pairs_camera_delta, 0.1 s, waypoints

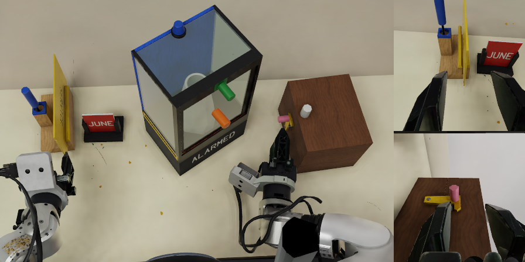R 157 12 869, 13 -88 46, 1 -47 -88, 33. L -251 48 803, -13 -63 76, 99 -12 7, 40. Camera 875, 1 -44 -90

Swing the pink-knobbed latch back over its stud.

done
